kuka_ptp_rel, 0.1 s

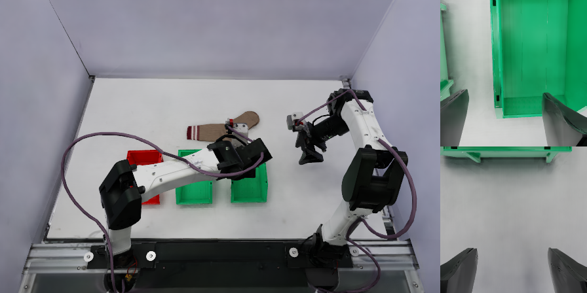R joints -6 101 87 -86 -40 -99, 294 -258 145, -6 65 -75, 100 1 -7, 62. L joints -66 108 93 -54 -32 -58, 238 -46 139, 62 -6 -78, -2 -100 6, 62. Camera -177 12 946, 52 -1 -85, -1 -100 1

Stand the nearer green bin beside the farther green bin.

L: PTP_REL {A1 -0.05, A2 0.07, A3 0.02, A4 -0.06, A5 -0.01, A6 -0.06}
L: GRIP(62.5)
